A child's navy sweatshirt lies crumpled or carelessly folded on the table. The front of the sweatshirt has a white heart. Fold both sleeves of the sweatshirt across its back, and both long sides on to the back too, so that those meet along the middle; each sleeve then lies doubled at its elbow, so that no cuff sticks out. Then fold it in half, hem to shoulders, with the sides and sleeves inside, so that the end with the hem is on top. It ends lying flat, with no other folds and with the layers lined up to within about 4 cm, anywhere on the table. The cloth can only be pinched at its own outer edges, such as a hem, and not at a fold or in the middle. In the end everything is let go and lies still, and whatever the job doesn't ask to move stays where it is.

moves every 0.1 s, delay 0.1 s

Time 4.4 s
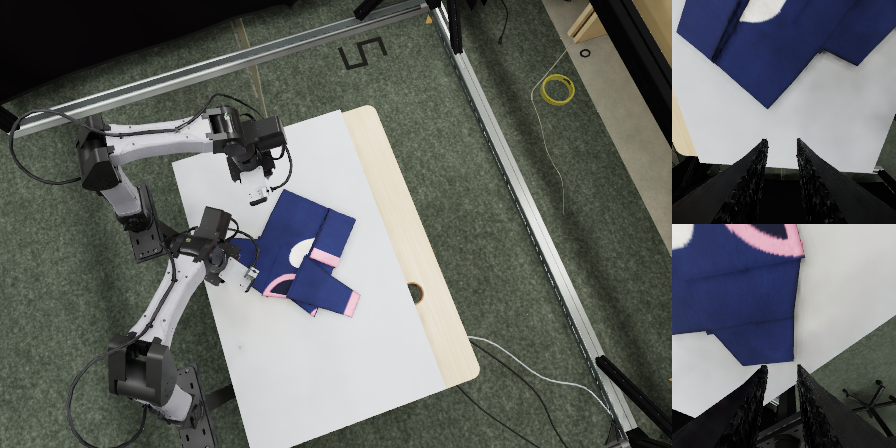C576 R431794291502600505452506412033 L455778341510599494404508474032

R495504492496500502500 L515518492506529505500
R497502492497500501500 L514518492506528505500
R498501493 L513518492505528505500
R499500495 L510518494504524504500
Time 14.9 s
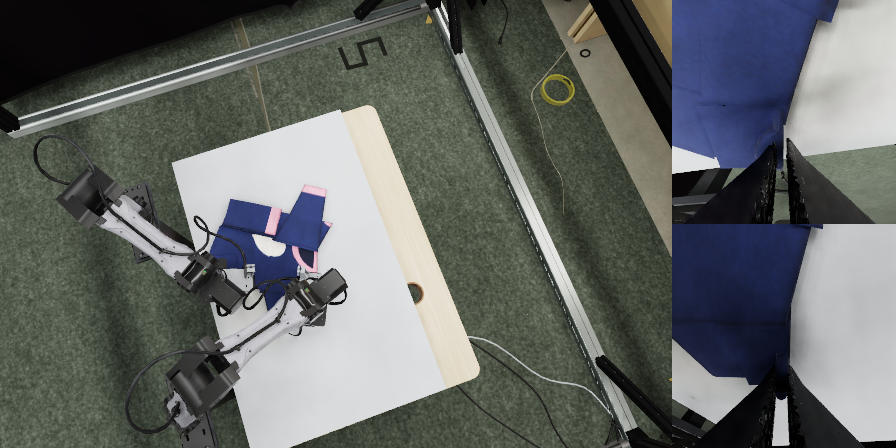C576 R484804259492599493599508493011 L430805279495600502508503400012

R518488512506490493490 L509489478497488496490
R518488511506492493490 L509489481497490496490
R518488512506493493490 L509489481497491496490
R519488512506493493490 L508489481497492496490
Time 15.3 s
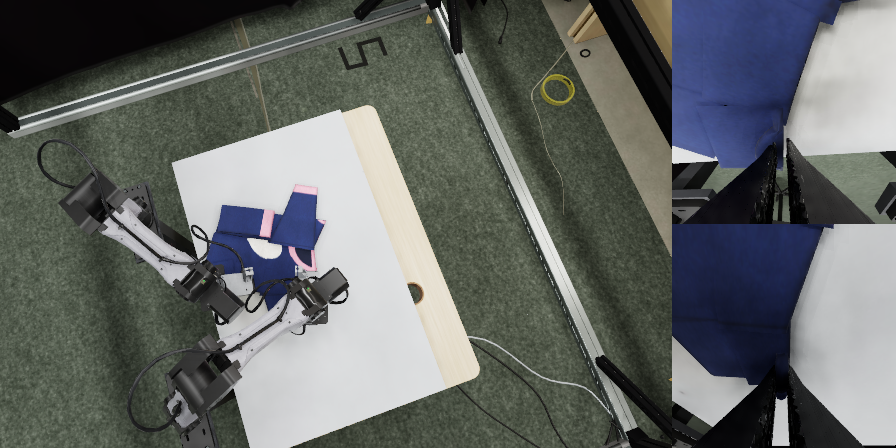C576 R485804260492599493600508502012 L430805275495600502518503402012

R519489512506494494490 L508489480497492497490
R518488511506495494490 L508489482497493497490
R517488510506496494490 L508489485497495497519
R515488509506498494490 L507488488497496497519
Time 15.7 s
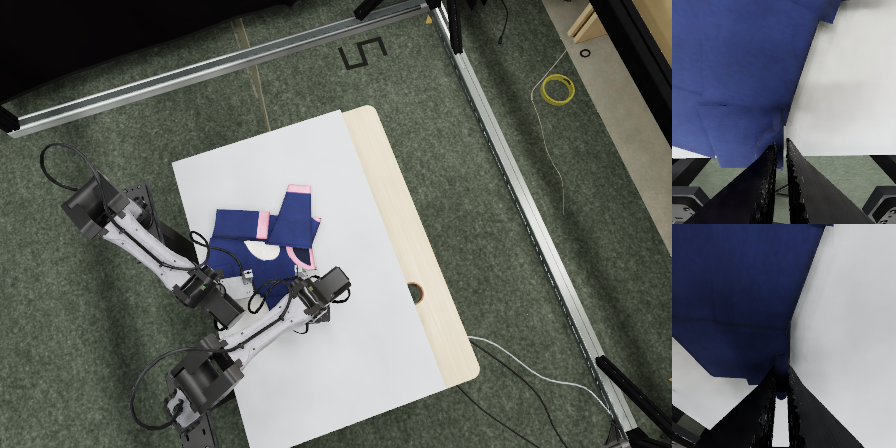C576 R487804260492599493599508507012 L431805272496600502524503403013

R515488510506498493490 L507488489497497497515
R515488510506499493490 L507488489497498497500
R515488510505499493490 L507488489497499497500
R514489510505500493490 L505490492497499498500
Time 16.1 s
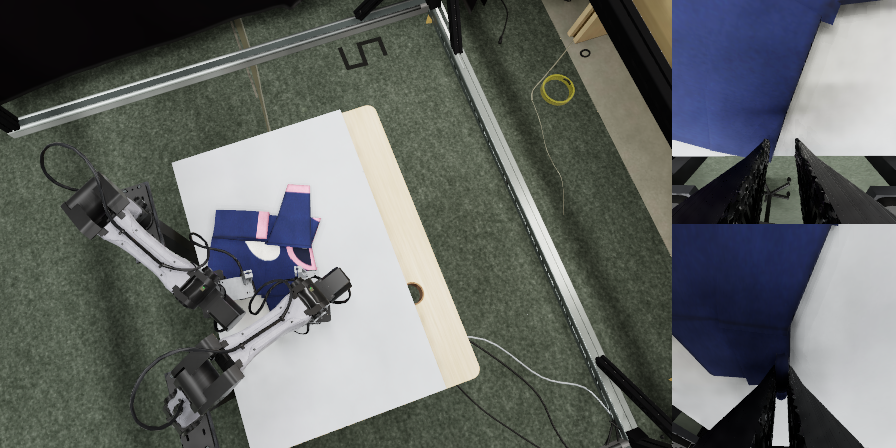C576 R487804260493599493599508509012 L432804271497600501526502403029

R512490509505500494490 L502494496
R508492507504500496490 L499496500
R505493505503500497490 L499497500
R504493504503500497490 L499497500
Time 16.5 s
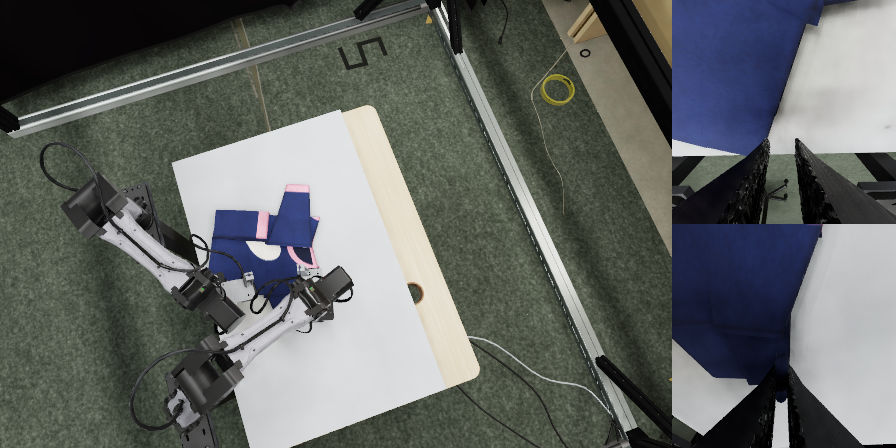C576 R490803262496600495599504510012 L433803270498600500527500404029

R502494503 L499497501
R500495502 L499497501
R498498500 L499497501
R497501499 L499498501
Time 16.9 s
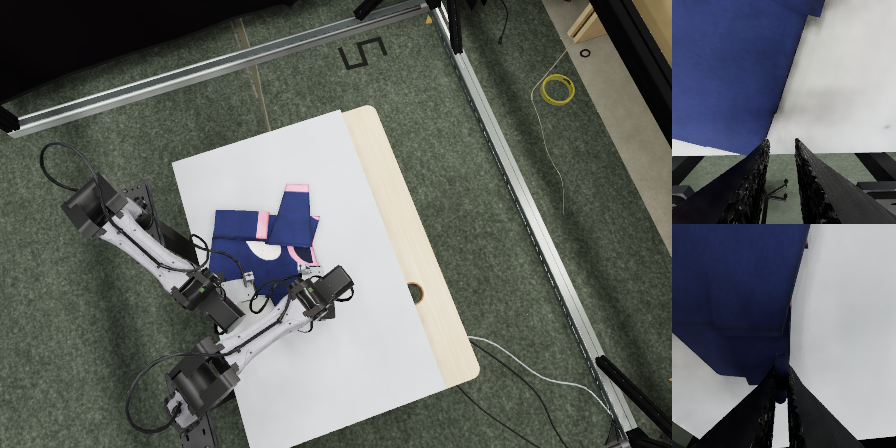C576 R491801263499600498600501510012 L433803270498600500527500404029

R497503499 L500498500
R497503499 L500498500
R497503499 L500498500
R497503499 L500498500
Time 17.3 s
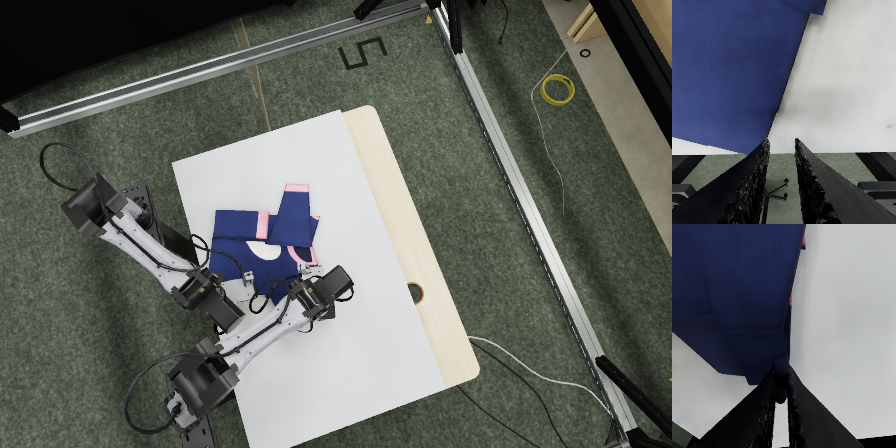C576 R491801263500600498600501510012 L433803270498600500527501404029

R497503499
R497503499
R497503499
R498502499
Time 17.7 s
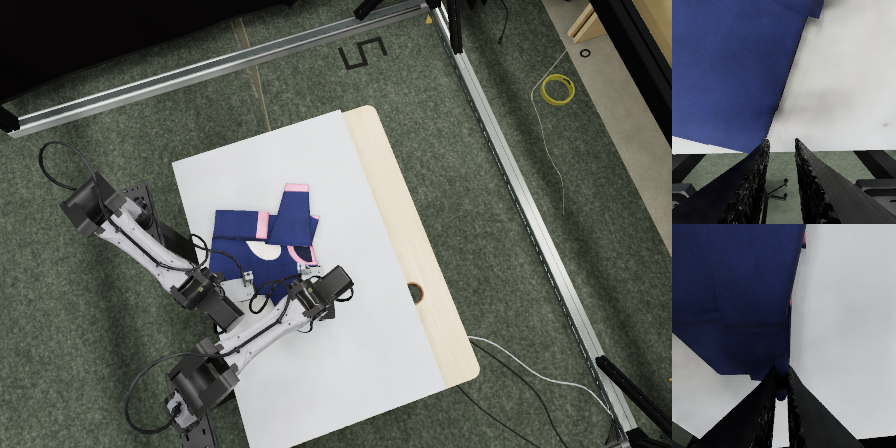C576 R491801263499600498600501510012 L433802270498600500527500404029

R498501500
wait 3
L500493500
L500485500
L503473503500503500500
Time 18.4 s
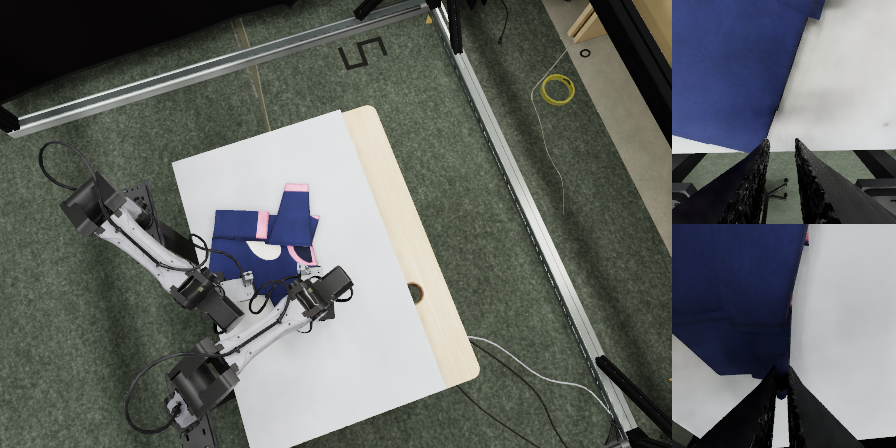C576 R491801262499600497600501510012 L433802270498600500527500404029

L506464507500506499500
L511471517501513500500
L515482527502518501500
L517494535503523502500
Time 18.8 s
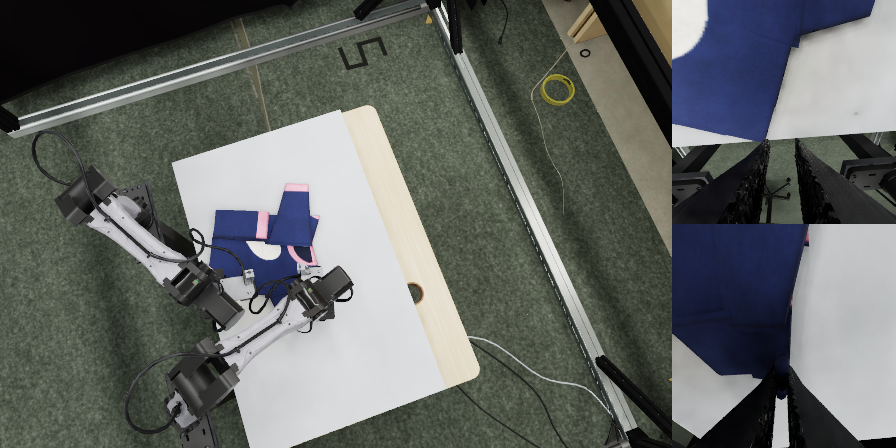C576 R491801263499600498600501510012 L436792271501600498521498402029

L519500536503527502500
L521500533502530501500
L524500532501532500500
L525500531501533500500
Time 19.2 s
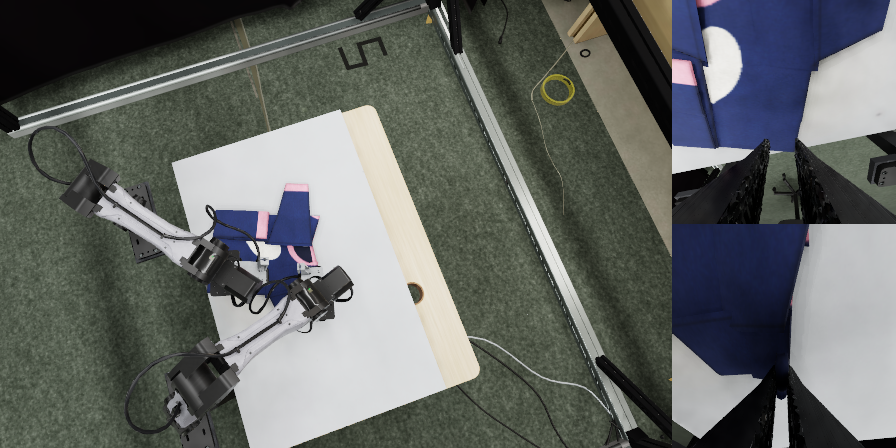C576 R491801263499600498600501510012 L442790282499600499501499400029

L525502531501533501500
L525504531501533501500
L524508531502533502500
L523511532502533503500
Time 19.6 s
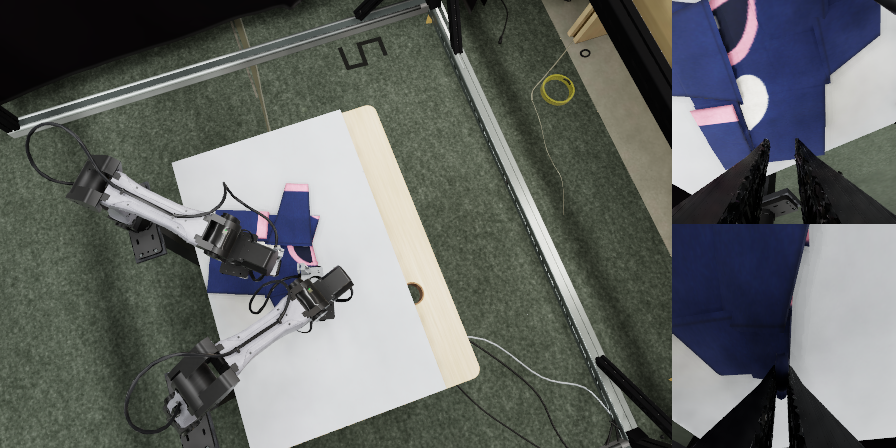C576 R491801263499600498600501510012 L450788292501600499474499404029

L524511531502533503500
L524510531502533503500
L524510531502533503500
L524510531502533503500
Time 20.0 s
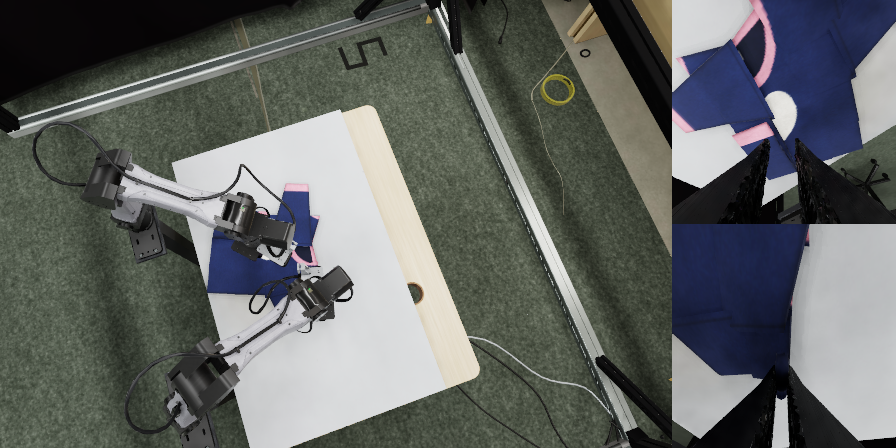C576 R491801263499600498600501510012 L457788303501600499448500414029

L523511532502532504500
L523511532502532504500
L522512533502532504500
L522512533501532504500
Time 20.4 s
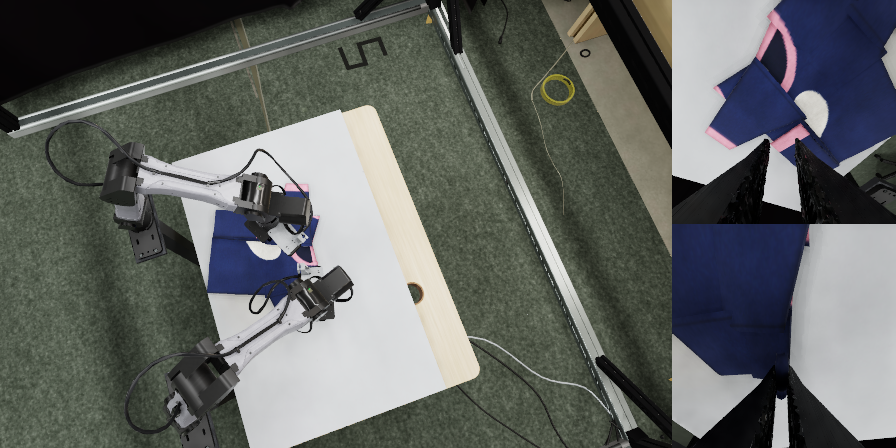C576 R491801263499600498600501510012 L465787313502600500427501432029

L521512533501532504500
L521513532501532505500
L520514531501532505500
L519515530501531506500
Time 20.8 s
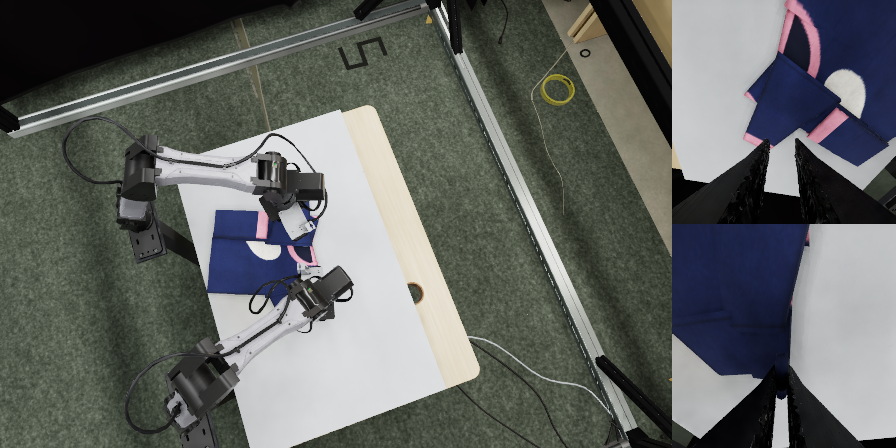C576 R491801263499600498600501510012 L473786324503600501411503454029

L516515527501529506500
L511516521501524506500
L506520516500520506500
L503524512500516506500
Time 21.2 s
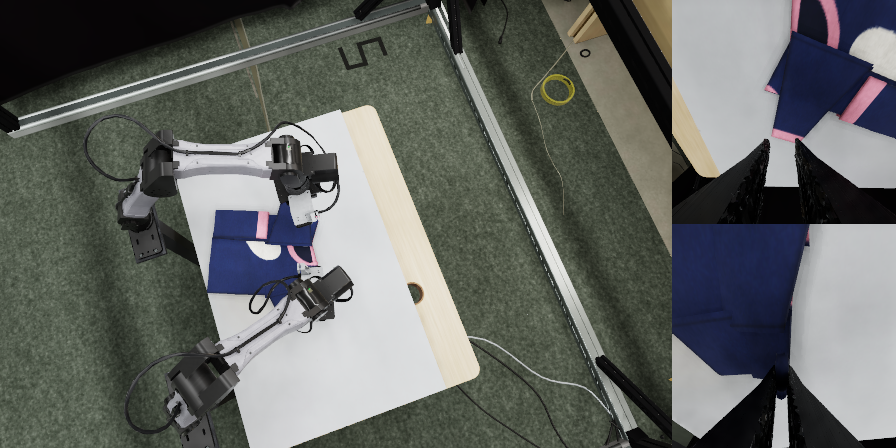C576 R491801263499600498600501510012 L479786333504600501403504477029

L503526511500513506500
L503526510500510506500
L503523508500508505500
L501523506500505505500
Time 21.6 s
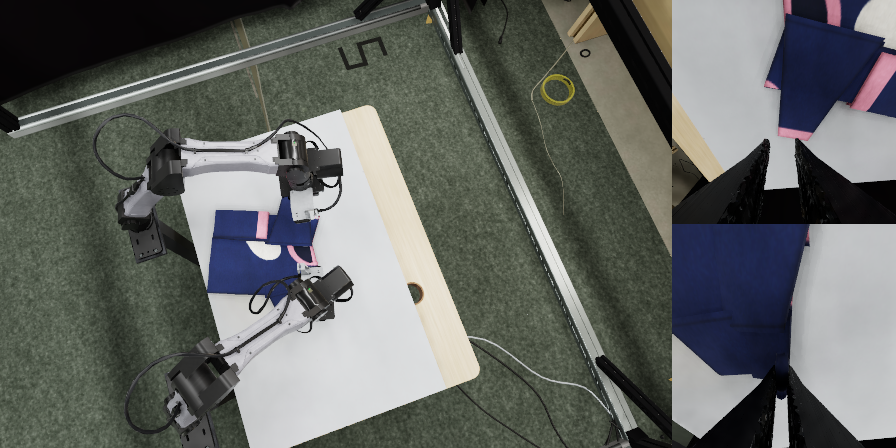C576 R491801263499600498600501510012 L481789336502600501401502488029

L500524504500504505500
L500526504500503504500
L500528504500502504500
L500527504500502504500
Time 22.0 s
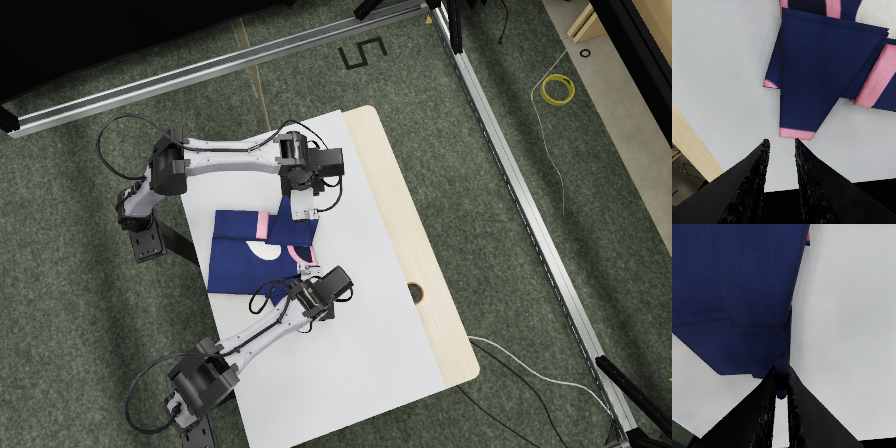C576 R491801263499600498600501510012 L481790337502600501400502492029

L500527504500501504500
L500527504500501504500
L500527503500501504500
L500526503500501504500
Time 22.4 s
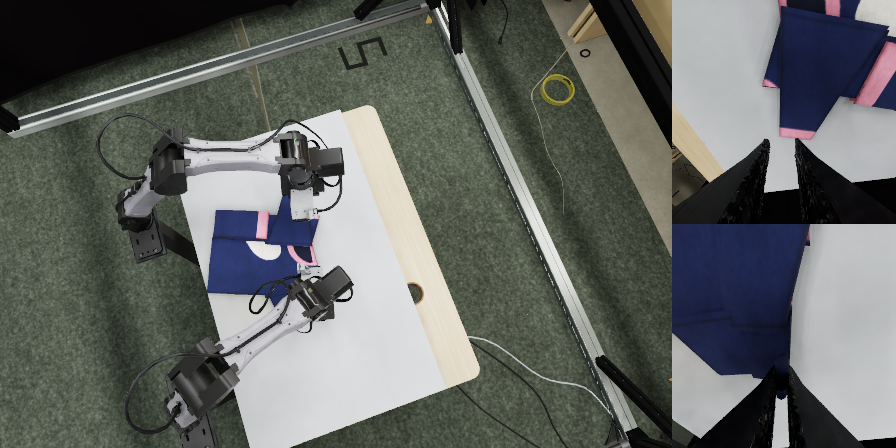C576 R491801263499600498600502510012 L481790337501600501400502492029

L500526503500500504500
L500523503500500503500
L500513502
L502503502
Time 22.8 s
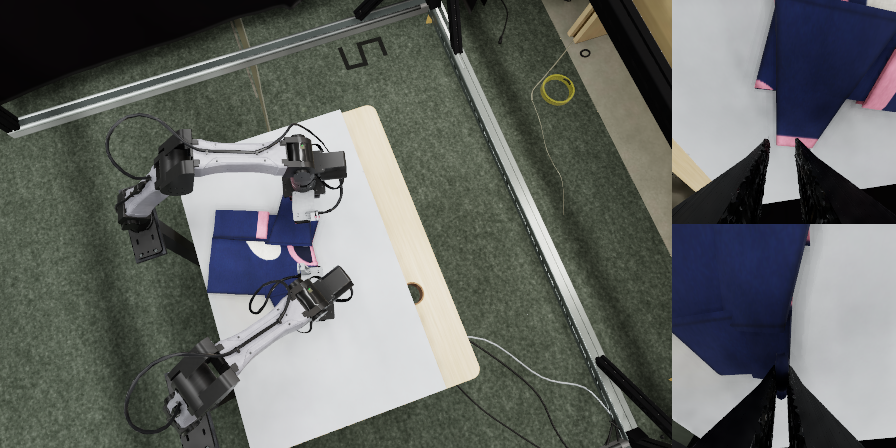C576 R491801263499600498600502510012 L480797337497600501400497493029

L503498501
L501497500
L500498500
L500498500
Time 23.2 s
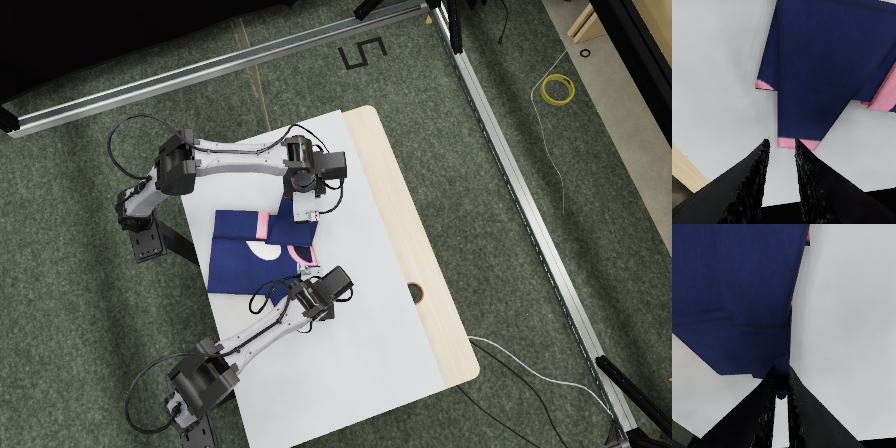C576 R491801263499600498600502510012 L481797338498600501400498493029

L500498500
L500498500
L500498500
L500498500
L500498500
L500498500
L500498500
L501504500500501500500
L501510500
L502516500500502500500
L501520500
L501521500500503501500
L501521500500503501500
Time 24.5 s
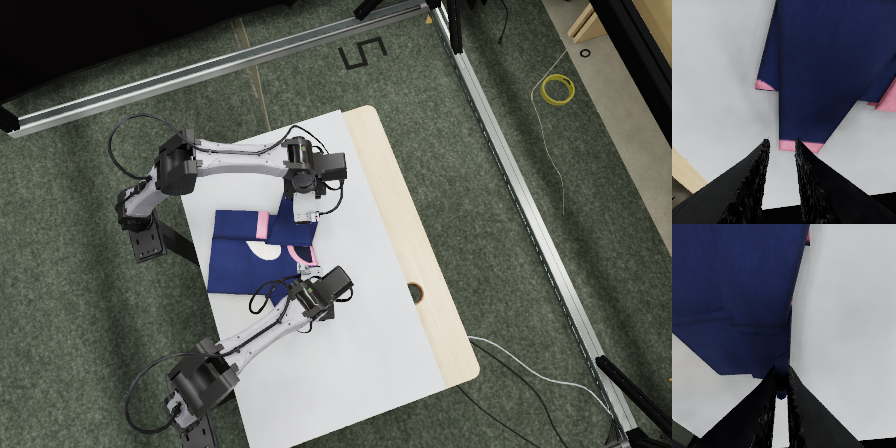C576 R491801263499600498600502510012 L481799338499600501400499494029

L501519500
L500520500
L499520500
L499520500
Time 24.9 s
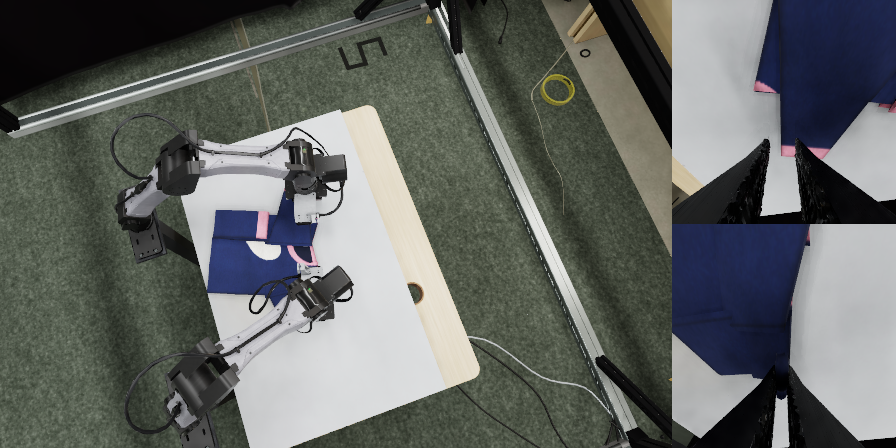C576 R491801263499600498600502510012 L482802338500600502400500495029

L498518499
L498516500
L498514500
L498513499
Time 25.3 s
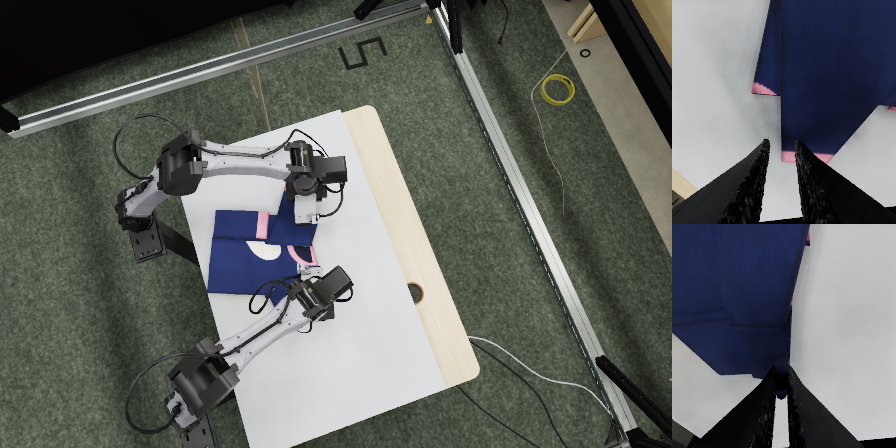C576 R491801263499600498600502510012 L482804338500600502400500496029

L497512499
L497512499
L497512499499501503495
L497512499499501503495
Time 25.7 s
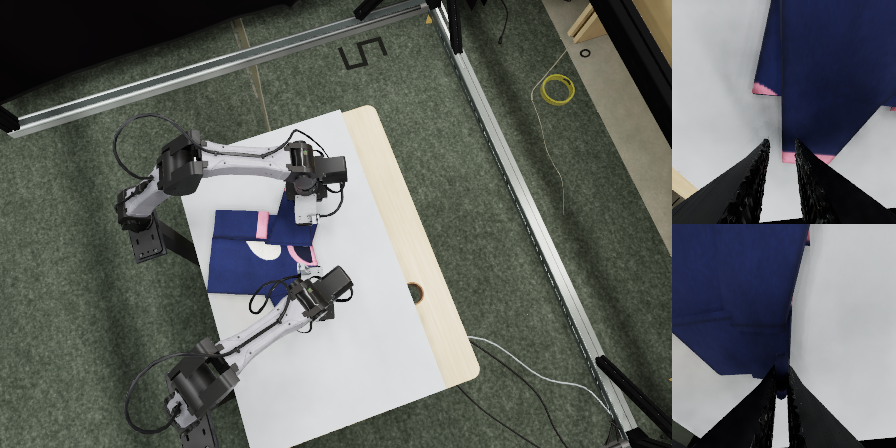C576 R491801263499600498600502510012 L482804338500600502400500496028

L497510499
L498505500
L499502500
L499502500
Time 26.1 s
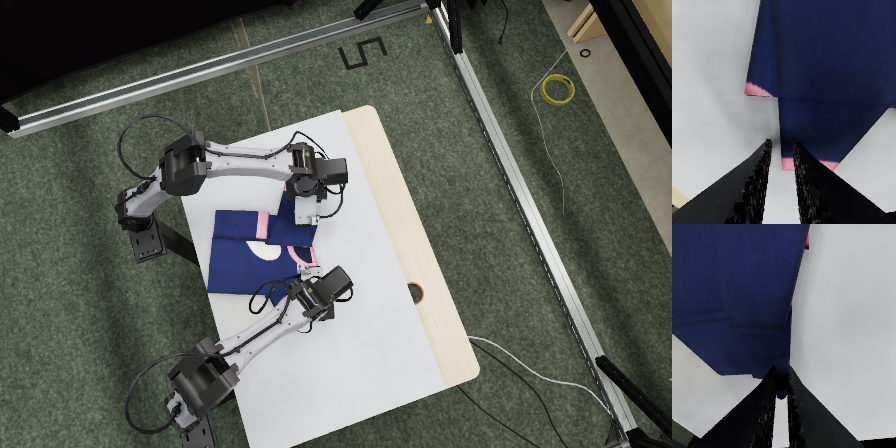C576 R491801263499600498600502510012 L481806338498600501400498496025

L499502500500500500475
L499502500500500500475
L500501500500499500489
L500501500500499500489
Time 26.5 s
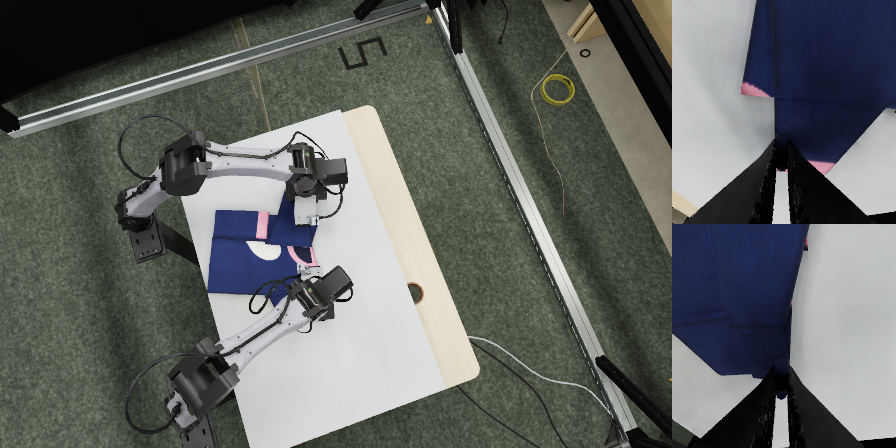C576 R491801263499600498600502510012 L481807338498600501400498497012

L500501500500499500489
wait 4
L500492499
L500484499
R501499500 L500469500
R500498500 L501454500500500499490
R500497500 L500445501
R501495500 L497441507499500497490
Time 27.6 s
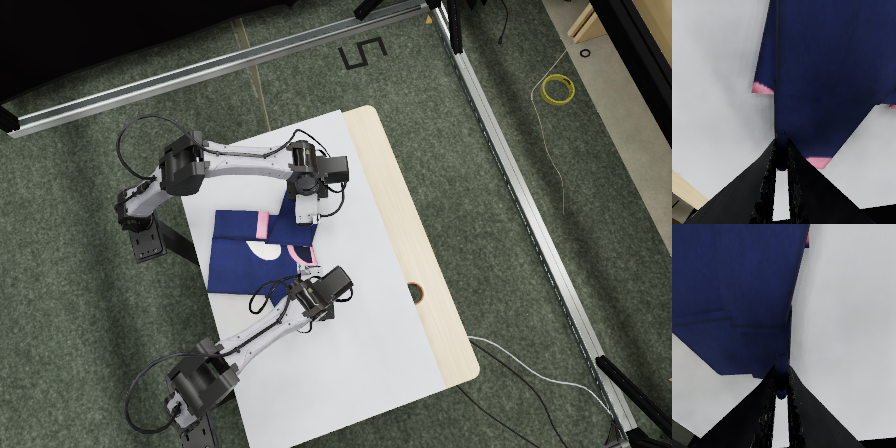C576 R491801262499600497600502510012 L483802338499600502400499497012

R501493500 L492440513499500496490
R501491501501500498490 L491437518499500494490
R502486502503500497490 L494433524498500490490
R503480502504500496490 L498430527498501486490
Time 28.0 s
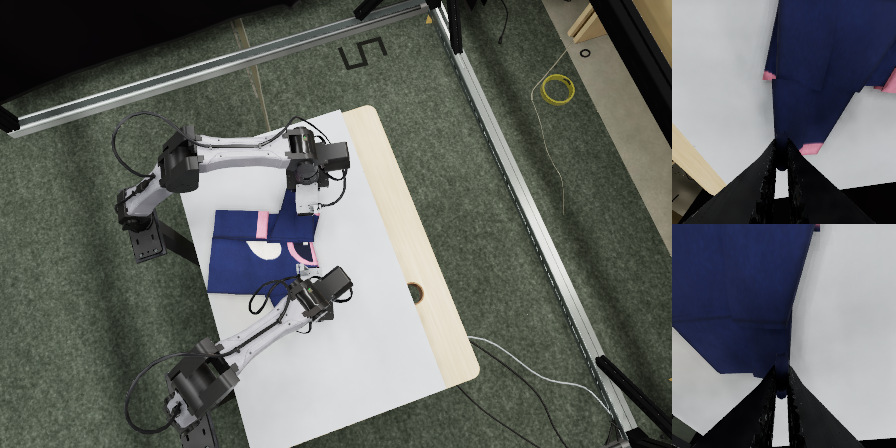C576 R490801262498600497600503510012 L483795343500600502400501494012

R503475502505500495490 L499432529497502484490
R503476502504500495490 L498444519498503487490
R502469501505499495490 L499449520497503486490
R502463500505499495490 L500452523497504485490
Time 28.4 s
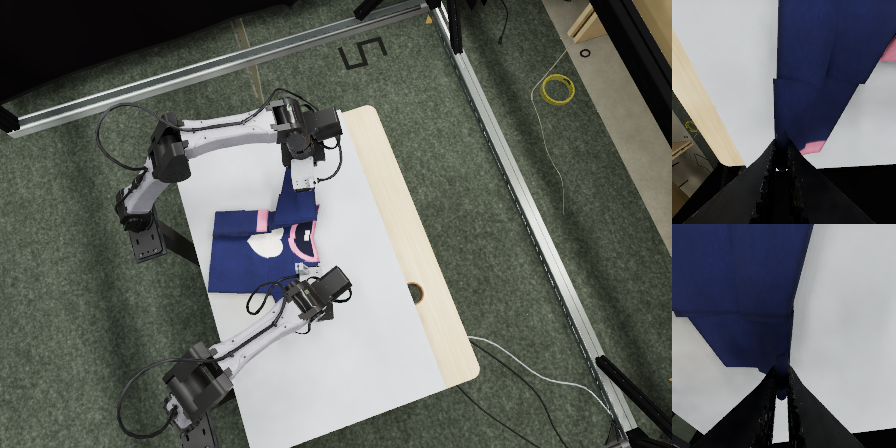C576 R490798262500600499600500510012 L483785355510600501401510491012

R503458500506499495490 L503452526497504483490
R505449499507499494490 L504451525498503482490
R508443498507499493490 L507449521498503482490
R508439497507499493490 L509448515499504481490
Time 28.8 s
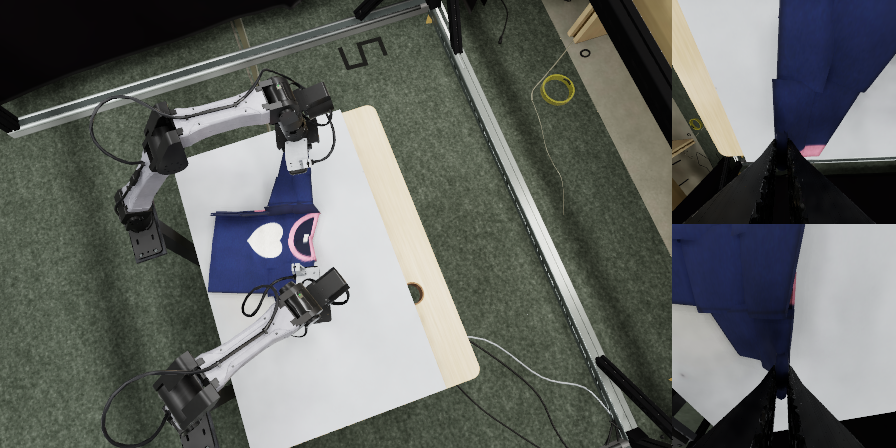C576 R490789261502600502600497510011 L480783364515599496402514489012

R508438496507498492490 L509445509499503481490
R509439494506498491490 L508444503499503481490
R509440493506498491490 L507441503500502481490
R507453494505498492490 L506445500501502483490
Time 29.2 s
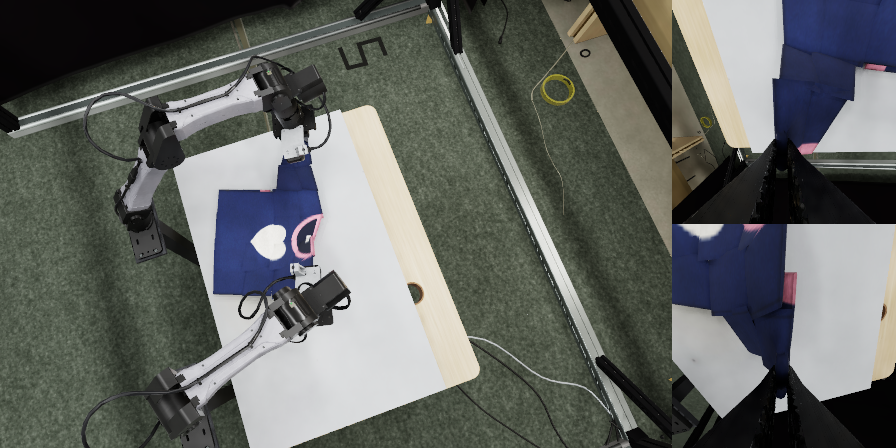C576 R492774260508599507599491510011 L481779368522597493403522489012

R513445494505497487490 L507432497502500479490
R519435494506496483490 L507419495502498476490
R519442497505497484490 L506426494502498478490
R523434495505497479490 L505419493501496476490
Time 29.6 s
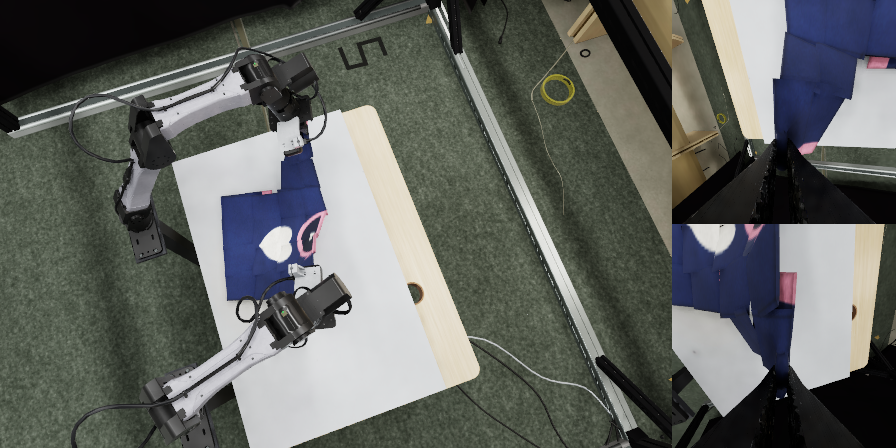C576 R496761260515598511598483511011 L482769369533594494406533488012

R524431492504497477490 L505415492501494475490
R521444493503498480490 L505429493501495479490
R525439493504498477490 L506422494502495476490
R526436494504498476490 L508415494502494473490
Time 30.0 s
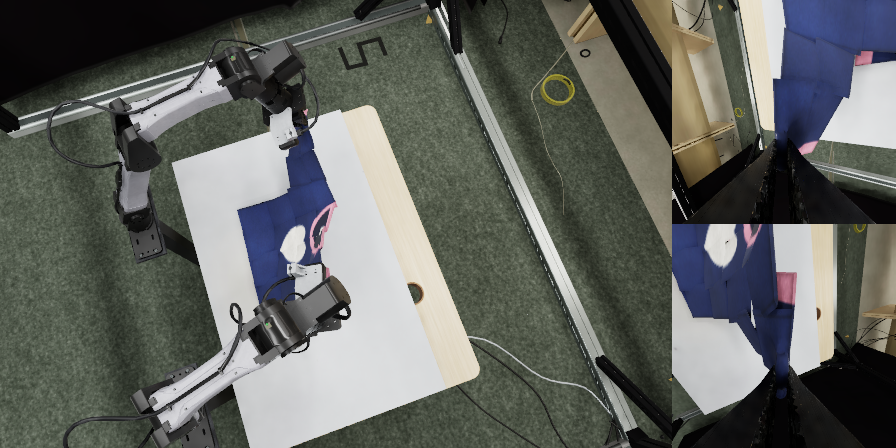C576 R501746259529594516594469513012 L482756368545589497412544483012

R524445496504499479490 L507424495502495476490
R527444498505500476490 L509418497504495473490
R530448500505501474490 L512413498506495471490
R527453501505501476490 L511423498505496474490
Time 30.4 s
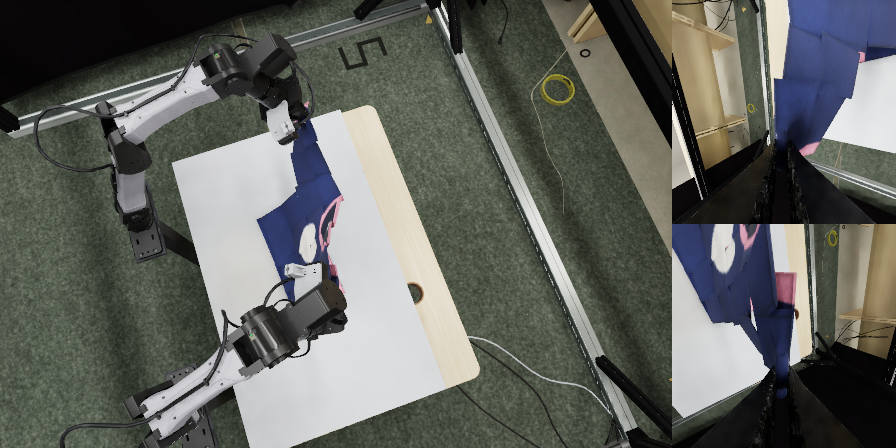C576 R505735259541589520589456514012 L484746368556583501419555479012

R533440504508502471490 L512417498506495472490
R527445503508502475490 L509427496506497476490
R531434505510502470490 L510419497507496472490
R526442503509502474490 L506426497507497476490
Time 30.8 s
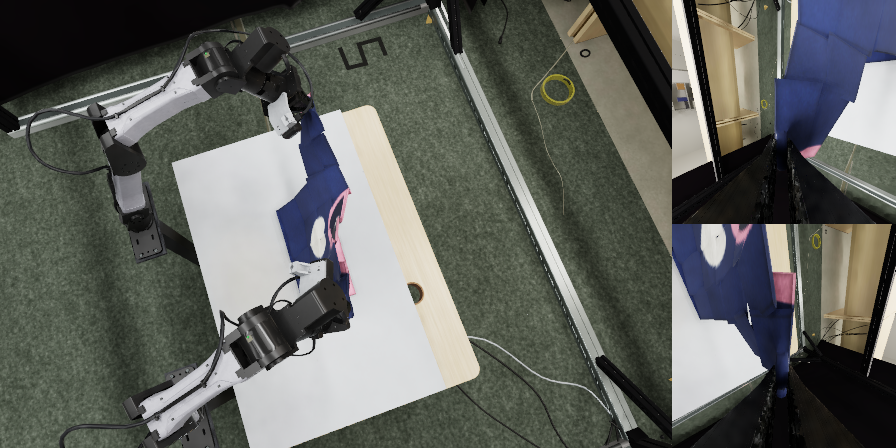C576 R510729260551583521583445514012 L488738370565575506428565476012

R530433504510502469490 L508418497508496473490
R534424505511502465490 L509414497508495471490
R529429503511502469490 L508422496508496474490
R530424503512503467490 L508414496509495472490
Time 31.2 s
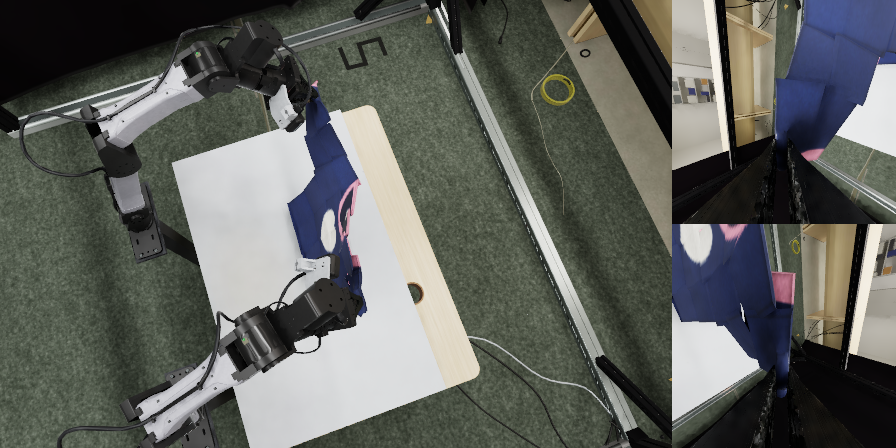C576 R516721262563573525573433512012 L491729371574566511438574475012

R523435500510503472490 L503424495508496476490
R527426501511503468490 L504416496509495473490
R521435499510503473490 L501421495508496475490
R517443497509503477490 L498427494508497478490
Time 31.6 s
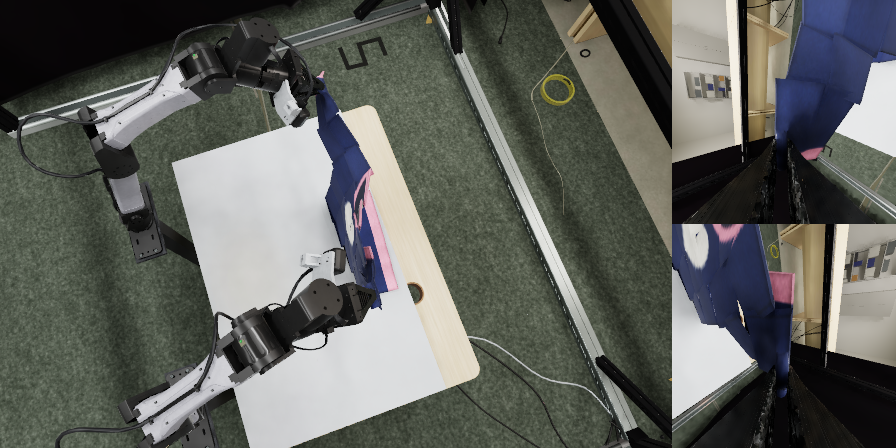C576 R522713264573562529562422509012 L495723372580557515447581475012

R520436497510504474490 L499419494508496475490
R517441496509504476490 L497424494508496477490
R514445496508504479490 L496428493507497479490
R519437497510504474490 L497418493508496475490
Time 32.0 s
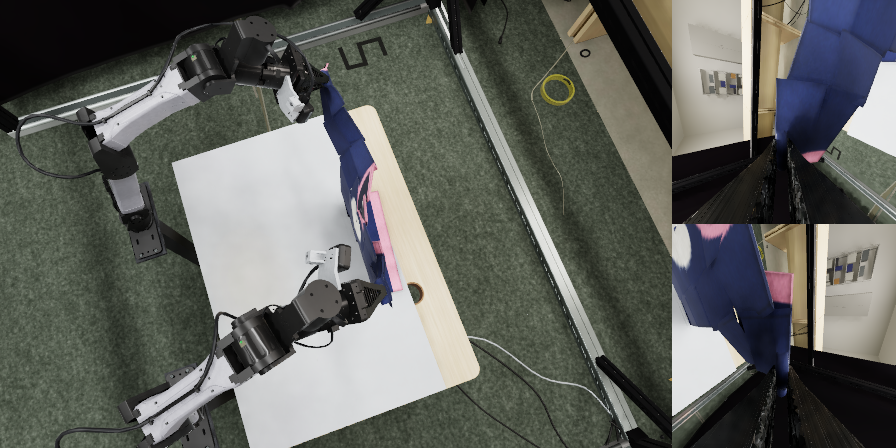C576 R525707266579553530553416507012 L498718373584551519454585475012

R516441496509504476490 L495421493508497477490
R515445496509504478490 L494423492508497478490
R510454494508504483490 L491428491508498480490
R520448497509504477490 L498422494509496475490
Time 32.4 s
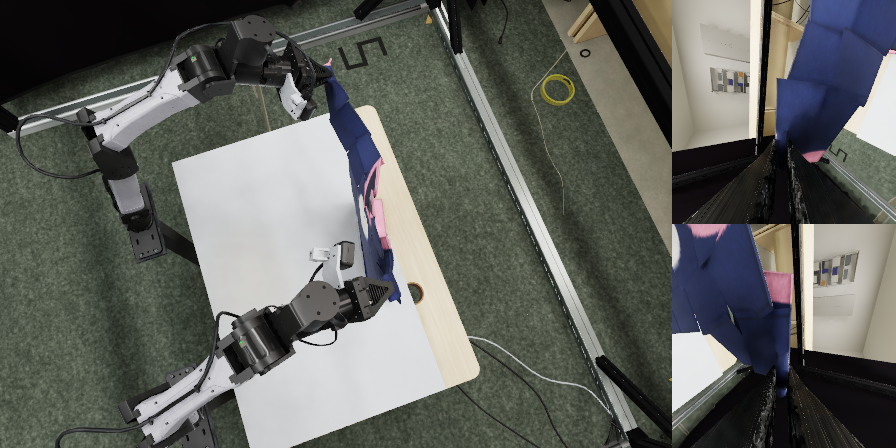C576 R528702266584545532546411505012 L499714374586546521459588476012

R519450497509504478490 L497424494508497476490
R517454497509504480490 L495428493508498478490
R524450500510504476490 L500424495508496475490
R522455499509504479490 L498428495508497477490
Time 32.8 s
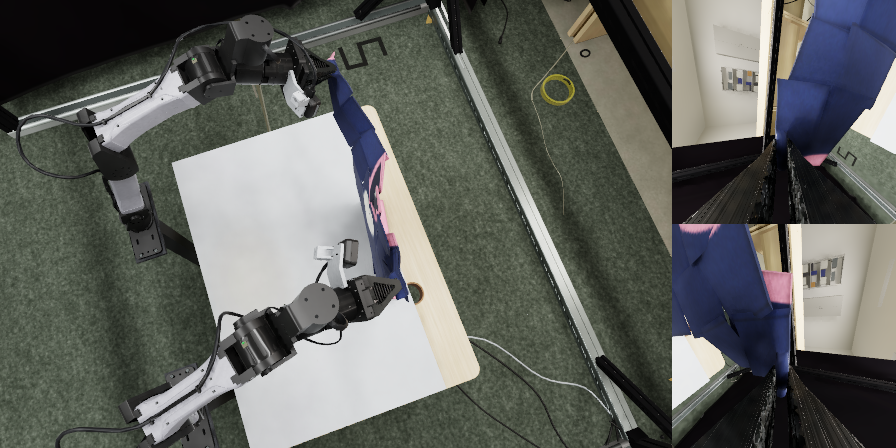C576 R530697267587536533538407502012 L502710375589539524466591478012

R533455503510504475490 L508428498509496473490
R541459506511504473490 L515431501509495472490
R542462508511504473490 L518436502509495472490
R539464507510503474490 L520445503508495474490
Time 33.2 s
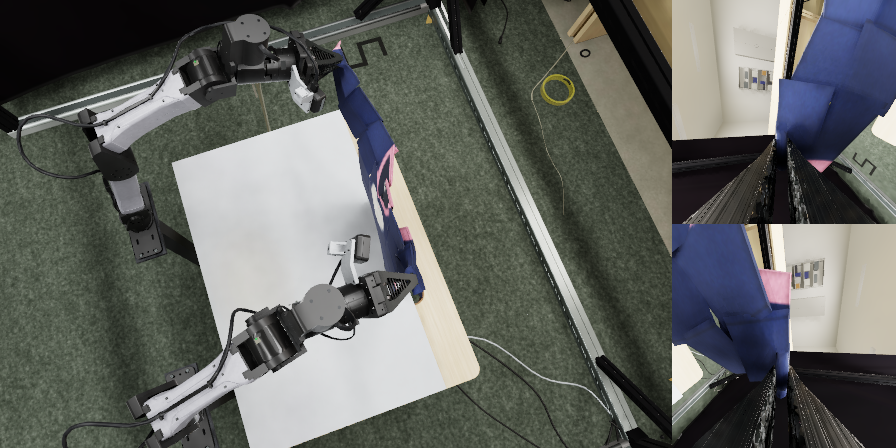C576 R538692269591523534525403497012 L506702375592526528479596482012

R532461505510503474490 L518449504507496476490
R527457502511503475490 L513449503507496477490
R522457501510503476490 L509448501507496478490
R518460500510503479490 L505445499506497479490
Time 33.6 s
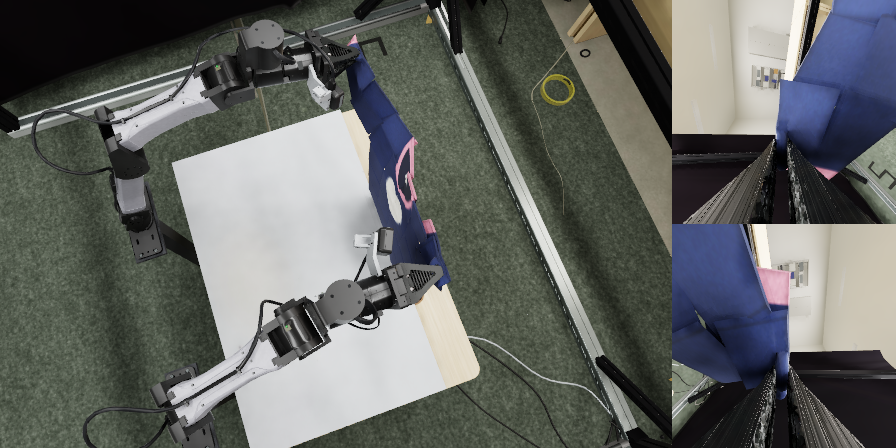C576 R547692272594511533513401494012 L514702378593516532488598485012

R513460498509502481490 L502444497506497480490
R510458497509502481490 L500445496505498481490
R509455495509502481490 L499444496505498481490
R508454496509502481490 L498443495505498481490
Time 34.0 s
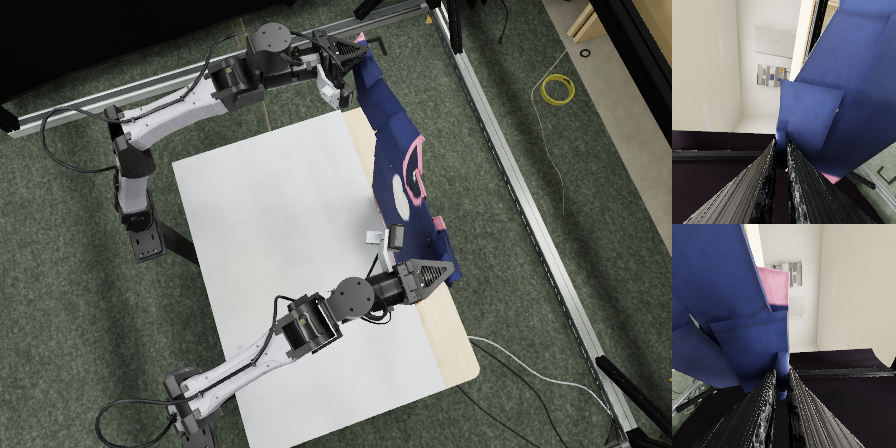C576 R552692274594505533508401493012 L518702380594511533493599487012

R508455497509502481490 L498444495505498481490
R506457496509501482490 L497446494505498482490
R503458495509501484490 L495447494505498483490
R501458493508501485490 L493447494504499484490
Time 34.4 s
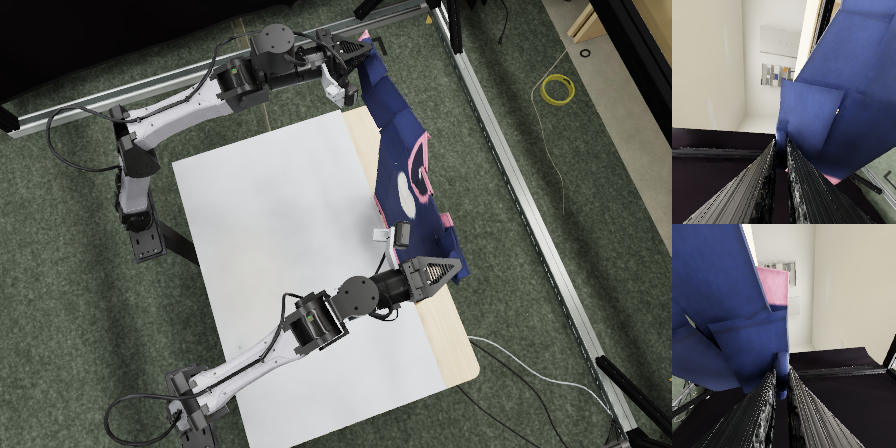C576 R555691275595501533504400491012 L520701381594508534496599488012

R499458493508502486490 L491446493504499484490
R499459494508501486490 L491447493504499484490
R499461494508501486490 L491448493504499485490
R499463494507502487490 L491449493504499485490
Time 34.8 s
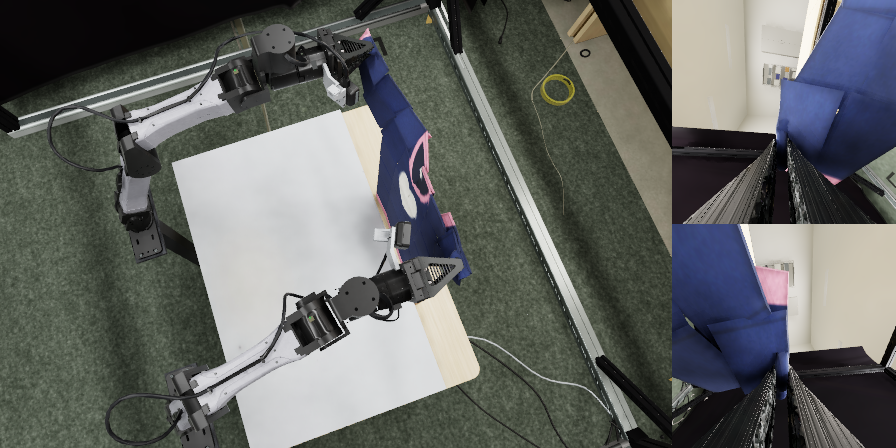C576 R555690275595499532502401490012 L520700381594506535498599489012

R499465494507501488490 L491454493503499487490
R498471495506501490490 L493467495502500490490
R498479496504501492490 L494481497501500494490
R499488498503501495490 L495490499
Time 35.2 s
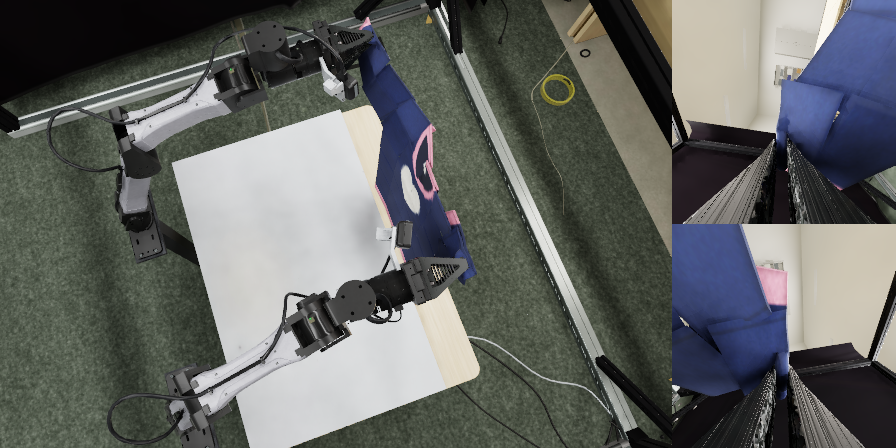C576 R555683274594490532494401486012 L520689379594495535509599491012

R500494499501501497490 L495494499
L496496499
L496497499
R501503501 L496497499
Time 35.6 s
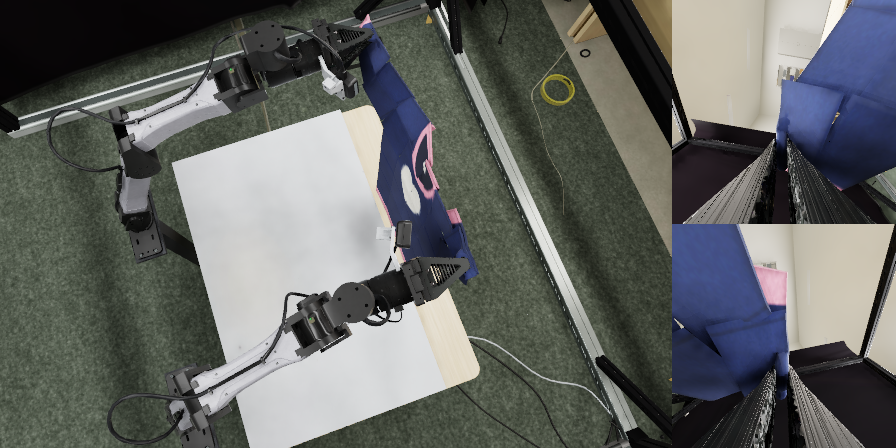C576 R554680273594485531490402484012 L520688379593493535511599491012

R500503501 L496498499
R500502501 L496498499
L497499499
L499502500
